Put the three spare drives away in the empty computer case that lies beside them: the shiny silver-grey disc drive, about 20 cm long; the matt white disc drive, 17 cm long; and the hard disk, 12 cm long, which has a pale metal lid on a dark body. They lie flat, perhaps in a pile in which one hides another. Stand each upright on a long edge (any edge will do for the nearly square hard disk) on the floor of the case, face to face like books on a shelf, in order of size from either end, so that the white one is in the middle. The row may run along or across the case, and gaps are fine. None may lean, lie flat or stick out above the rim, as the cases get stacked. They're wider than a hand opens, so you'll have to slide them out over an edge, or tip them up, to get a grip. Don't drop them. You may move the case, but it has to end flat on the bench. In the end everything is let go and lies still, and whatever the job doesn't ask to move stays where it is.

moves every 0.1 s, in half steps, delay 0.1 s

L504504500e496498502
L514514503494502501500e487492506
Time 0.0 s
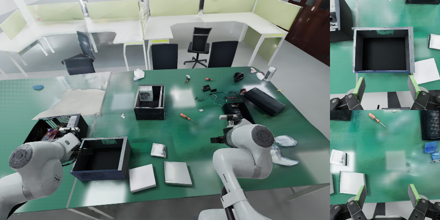C546 R572670354500586551600496506088e563631202 L389673342497587549600500505088e413631192

L531532506490506502500e471482513
L554552509482510504500e449470524
L576572509475512509500e430458539
L595588507468516512500e415446556
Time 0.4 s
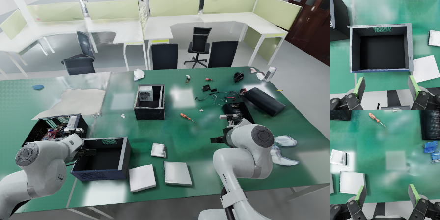C546 R572670354500586551600496506088e563631202 L393677342498589545600501502088e410629194

L609600500464518518500e410438574
L617610493463522525500e410430594
L624616483463524531500e415428611
L627622471466528537500e427426628
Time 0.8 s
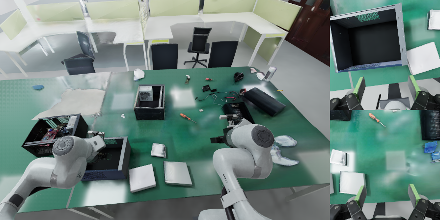C546 R572670354500586551600496506088e563631202 L409693341494595530599509491088e397622202

L626622458469530544500e443428640
L621620447476534550500e463432651
L614616437485538555500e487438656
L608610431492542558500e513444656
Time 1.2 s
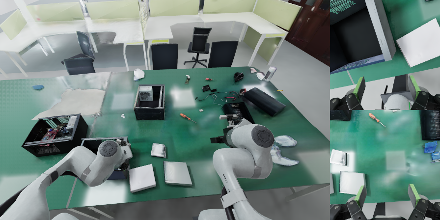C546 R572670354500586551600496506088e563631202 L428712334478596518592526472088e388613221

L601602426501546558500e539452649
L591594423512550558500e564460638
L583586425521554554500e583468621
L577578425528556549500e600478600
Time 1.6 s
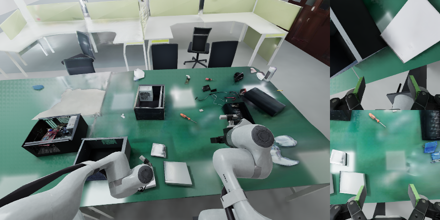C546 R572670354500586551600496506088e563631202 L443728322457587527572550452088e391606241

L571570428532558543500e613486579
L566562432535560535500e618494556
L562554436536560528500e617500534
L554548439536558522500e613506514
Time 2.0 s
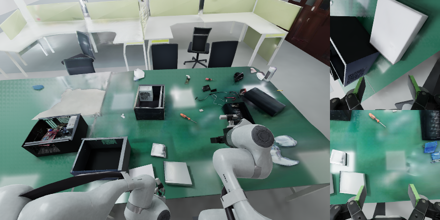C546 R572670354500586551600496506088e563631202 L454739310453571552544570443088e406603253

L549540442533556516500e604510498
L543534449531552511500e593512488
L537528455527548508500e577514482
L530520463524540505500e563514479
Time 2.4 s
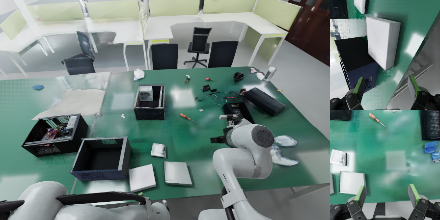C546 R572670354500586551600496506088e563631202 L462746300467559574521581445088e420605253

L523514473519532503500e548512481
L515506485513522501500e531508486
L509500496511514500500e516504491
L505496502508508499500
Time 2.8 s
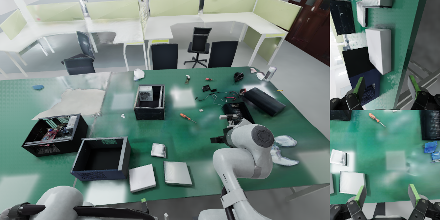C546 R572670354500586551600496506088e563631202 L465749294477553582511585448088e428606251

L504492505506504498500
L502492506506502498500
L503492507506502498500
L503492507506502498500
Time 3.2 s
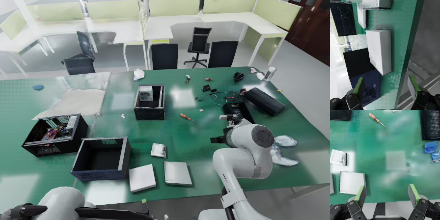C546 R572670354500586551600496506088e563631202 L465749294478552583510585449088e428606251

L502494506
L502498504
hold
hold
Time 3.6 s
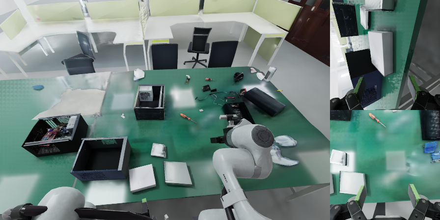C546 R572670354500586551600496506088e563631202 L466749295480551584511586451088e428606251

hold
hold
hold
R475516502 L497516497
R450532504 L495532498
